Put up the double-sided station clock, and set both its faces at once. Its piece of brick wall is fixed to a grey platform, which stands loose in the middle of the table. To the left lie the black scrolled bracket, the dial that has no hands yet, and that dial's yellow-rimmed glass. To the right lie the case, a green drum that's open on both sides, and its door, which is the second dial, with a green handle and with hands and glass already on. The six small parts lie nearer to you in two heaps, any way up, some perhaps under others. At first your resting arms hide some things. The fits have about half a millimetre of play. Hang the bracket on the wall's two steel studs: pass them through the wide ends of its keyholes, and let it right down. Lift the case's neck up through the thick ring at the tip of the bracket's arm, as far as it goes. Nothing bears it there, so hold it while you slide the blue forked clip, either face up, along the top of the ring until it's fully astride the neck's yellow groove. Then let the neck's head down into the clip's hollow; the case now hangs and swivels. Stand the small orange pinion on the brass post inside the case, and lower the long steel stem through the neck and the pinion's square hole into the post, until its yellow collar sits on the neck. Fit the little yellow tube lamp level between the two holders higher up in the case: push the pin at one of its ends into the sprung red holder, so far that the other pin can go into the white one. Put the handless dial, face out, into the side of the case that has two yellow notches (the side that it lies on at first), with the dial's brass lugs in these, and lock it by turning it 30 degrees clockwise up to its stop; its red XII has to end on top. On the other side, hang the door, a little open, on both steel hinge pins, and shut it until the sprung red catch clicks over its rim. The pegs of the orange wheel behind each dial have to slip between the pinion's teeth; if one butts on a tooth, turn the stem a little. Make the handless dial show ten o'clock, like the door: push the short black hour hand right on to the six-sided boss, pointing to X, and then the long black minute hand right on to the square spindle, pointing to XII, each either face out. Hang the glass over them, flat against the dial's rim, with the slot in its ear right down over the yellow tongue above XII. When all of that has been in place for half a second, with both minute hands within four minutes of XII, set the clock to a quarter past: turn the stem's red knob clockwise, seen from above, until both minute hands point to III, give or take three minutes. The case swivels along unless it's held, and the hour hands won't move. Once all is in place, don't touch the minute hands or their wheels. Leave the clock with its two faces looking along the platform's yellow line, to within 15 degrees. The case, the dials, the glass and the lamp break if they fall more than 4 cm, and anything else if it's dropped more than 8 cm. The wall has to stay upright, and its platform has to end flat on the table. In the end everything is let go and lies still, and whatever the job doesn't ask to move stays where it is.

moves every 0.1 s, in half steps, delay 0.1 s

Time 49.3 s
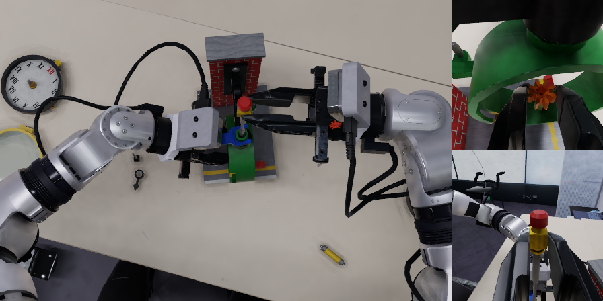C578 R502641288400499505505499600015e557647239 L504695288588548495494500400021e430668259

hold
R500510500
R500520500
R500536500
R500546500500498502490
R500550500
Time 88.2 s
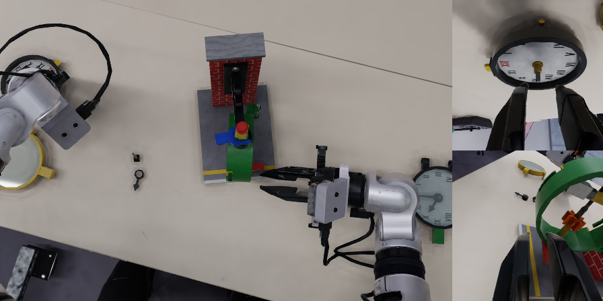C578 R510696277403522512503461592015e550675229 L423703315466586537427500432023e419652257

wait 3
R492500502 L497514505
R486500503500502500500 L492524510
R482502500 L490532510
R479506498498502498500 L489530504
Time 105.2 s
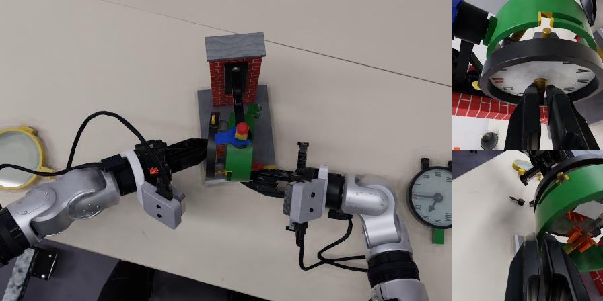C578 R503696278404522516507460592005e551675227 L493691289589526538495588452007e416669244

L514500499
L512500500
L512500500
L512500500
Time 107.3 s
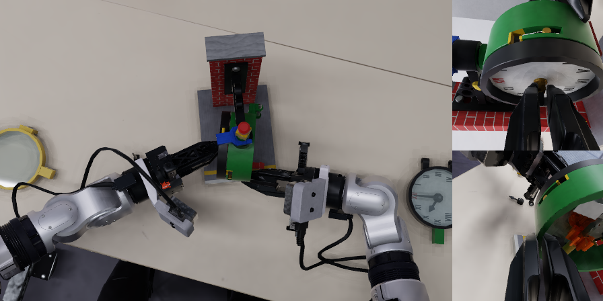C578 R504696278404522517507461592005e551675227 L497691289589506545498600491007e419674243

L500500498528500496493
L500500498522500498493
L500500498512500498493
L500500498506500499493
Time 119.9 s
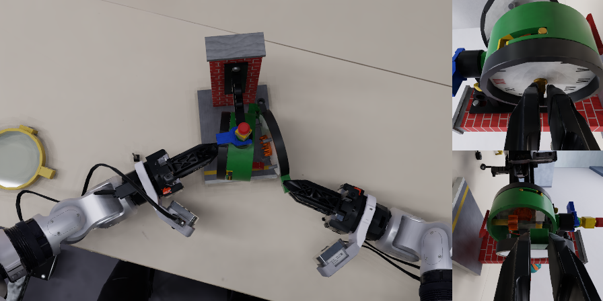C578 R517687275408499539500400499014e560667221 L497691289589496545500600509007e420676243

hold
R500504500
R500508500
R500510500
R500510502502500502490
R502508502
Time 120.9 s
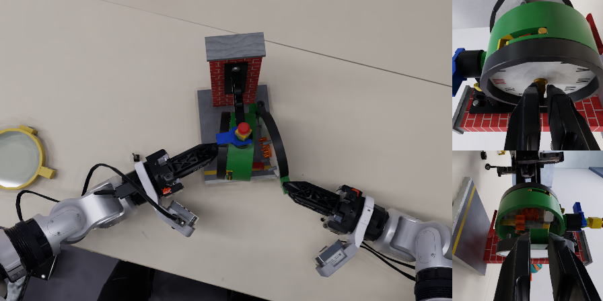C578 R517690275408499539501400498014e559668222 L497691289589496545500600509007e420676243

hold
R500504502
R500506502500500498490
R500508500
R500508500498500498490
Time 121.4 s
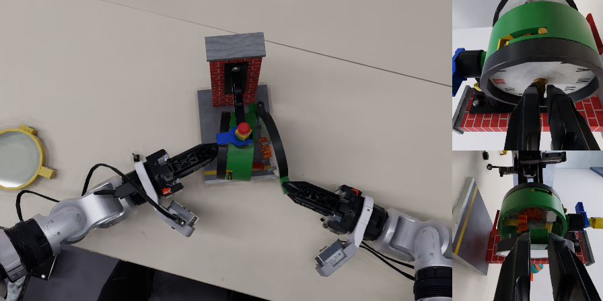C578 R517691275408499539500400499014e559668222 L497691289589496545500600509007e420676243

R500506500
hold
hold
hold
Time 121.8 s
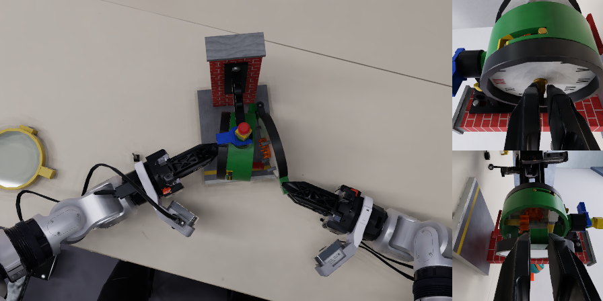C578 R517691275408500539500400499014e559668222 L497691289589496545500600509007e420676243

R492504500500508500490
R485504497500516500490
R481502498500520502490
R487500498500514500490
R488500500500512498490
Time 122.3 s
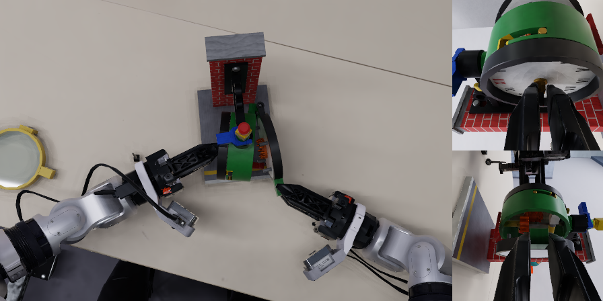C578 R515691274412498547501400498014e559671216 L497691289589496545500600508007e420676243

R485500499500514498490
R484500499500518500490
R484500499500518500490
R490498500500512500490
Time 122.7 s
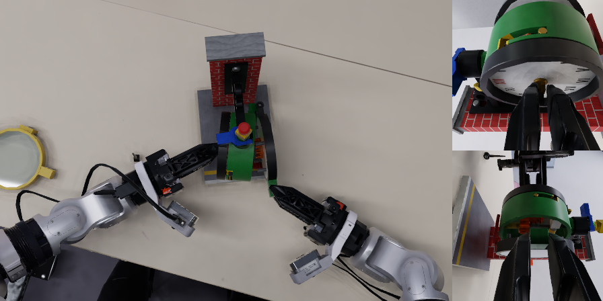C578 R513691274416498555501400498014e559672212 L497691289589496545500600509007e420676243

R494498501
hold
hold
hold
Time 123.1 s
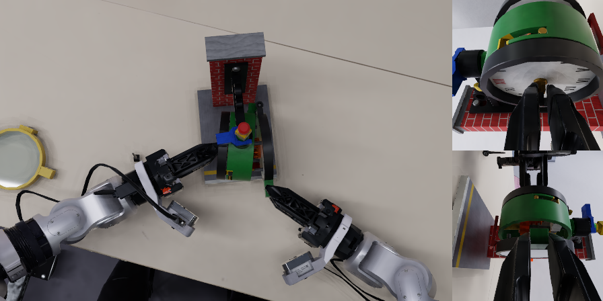C578 R512691274417499556500400498014e558673210 L497691289589496545500600509007e420676243

R498502498498504500490
R494502499498506500490
R489500498498512502490
R485500497498514502490
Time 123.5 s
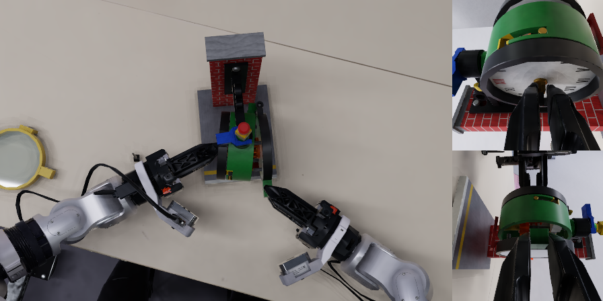C578 R511691274419499558500400498014e558673208 L497691289589496545500600509007e420676243

R485500499498516502490
R485500499498516500490
R489502498500510500490
R490500500500512500490
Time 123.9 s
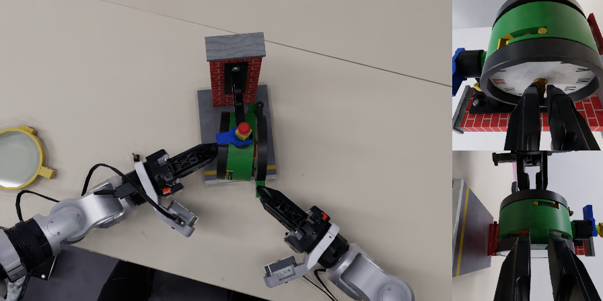C578 R508691274425498566502400499014e555676203 L497691289589496545500600509007e420676243

R487502498500512500490
R490502500500510498490
R492502500500508498490
R492502500500506498490
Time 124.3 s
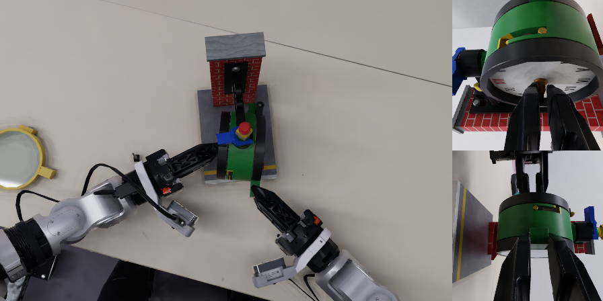C578 R507691274429498570502400499014e554677201 L497691289589496545500600509007e420676243

R494502499
R496502499
R496502499
hold
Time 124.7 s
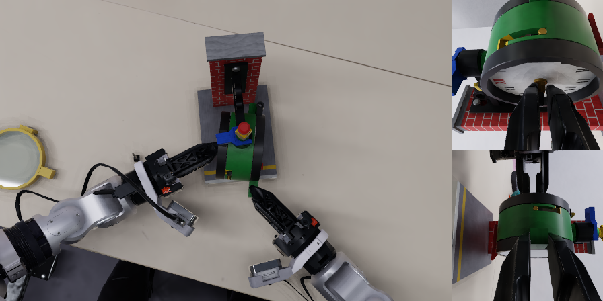C578 R507691274430498572502400499014e553678200 L497691289589496545500600509007e420676243

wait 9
L502500498500500500517
L502500498500500500517
L500500500500500500513
L495506505
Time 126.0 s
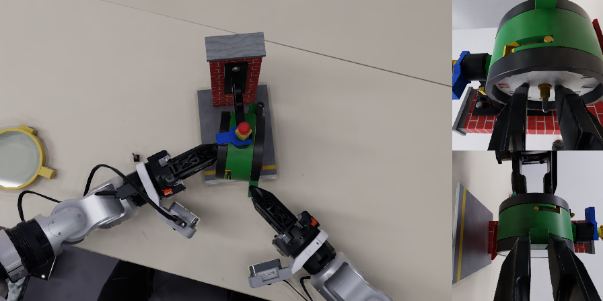C578 R506691274430498572502400499014e553678200 L497690289590495544501600509022e420676243

L495506503
L495504503
L496502503
L489502504
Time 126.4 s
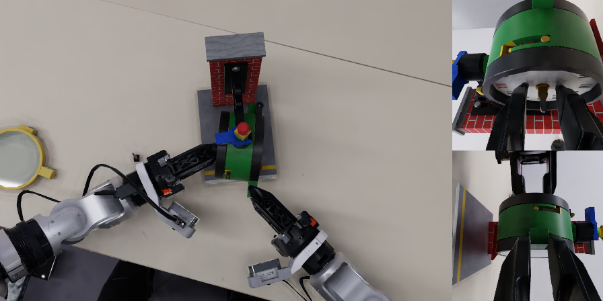C578 R506691274430498572501400499014e553678200 L497691289590496544500600508023e420675243

L478502504
L458498504500502508500
L442494506498502513500
L443490499496510542500
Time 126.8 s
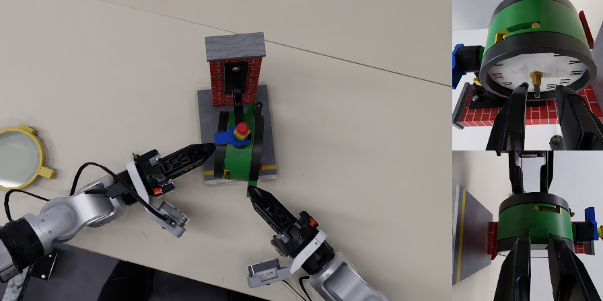C578 R506691274430498572501400499014e553678200 L492692289590500544496600509023e417672243

L453488489491518565500
L456492484488524582500
L460498482486524584500
L457514480487524586500
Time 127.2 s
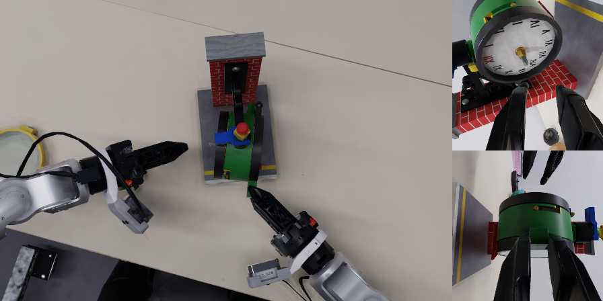C578 R506691274430498572501400499014e553678200 L482691288584544532451587507023e411656245

L451524481487522588500
L445538480486522591500
L440546484484520593500
L441554481484520593500
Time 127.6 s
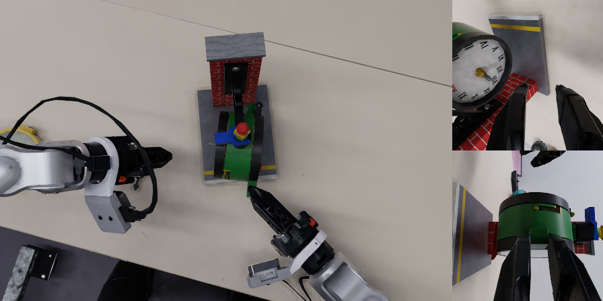C578 R506691274430498572501400499014e553678200 L475694285557580519418555513023e413650251

L437560482484520593500
L444554487487516578500
L454546493490512561500
L471526498495504534500
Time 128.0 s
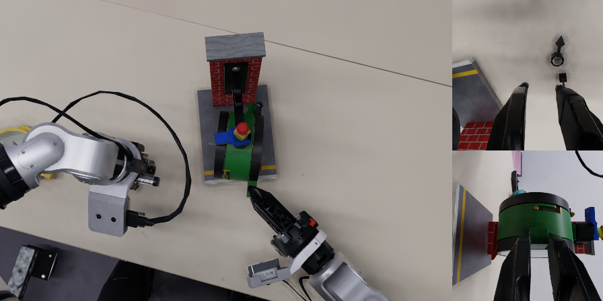C578 R506691274430498572501400499014e553678200 L467704282512599508403510523023e421651259

L486510503499500515500
L493498506
L499494506
L501494506
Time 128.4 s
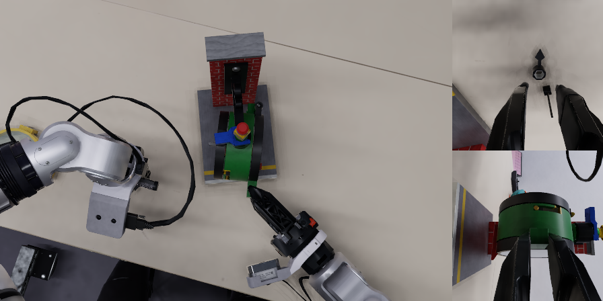C578 R506691274430498572501400499014e553678200 L464706281501600506403500525023e424652261

L501496506
L501496506
L501496504
L501496504
hold
